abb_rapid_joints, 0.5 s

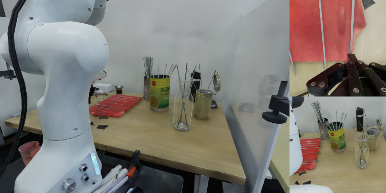R joints 6 28 35 -127 -29 148 -35, 400 368 71, 0 -1 -100, -99 -10 0, 3. Camera -218 -335 386, 85 43 -31, 45 -89 0
MoveAbsJ [5.5,28.4,35.2,-127.1,-28.5,147.8,-35.2], vmax, fine, tool0;
g_MoveTo 3.1;

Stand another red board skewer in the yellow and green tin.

MoveAbsJ [3.3,18.3,34.8,-134.3,-28.2,154.3,-26.6], vmax, fine, tool0;
g_MoveTo 0.0;
